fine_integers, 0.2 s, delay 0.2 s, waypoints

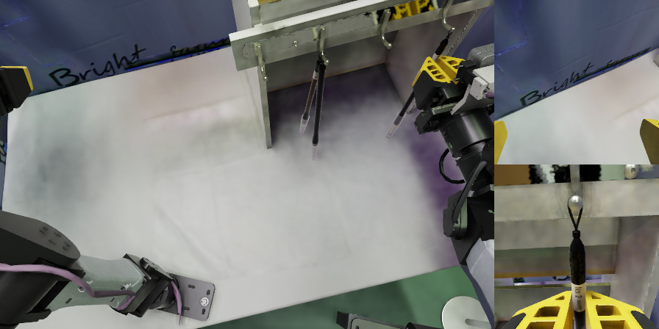R 395 -152 273, 90 43 -1, 43 -90 -1, 8. L 277 498 292, 83 -4 -56, -3 -100 3, 94. Camera 55 -4 713, 31 17 -94, 22 -97 -10
39479,-15215,27255,-19904,-4414,-19599,764,27679,49759,29239,27391,-185,14641,9440

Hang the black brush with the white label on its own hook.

40034,-14967,26947,-20013,-4369,-19563,0,27679,49749,29244,27386,-186,14642,9440
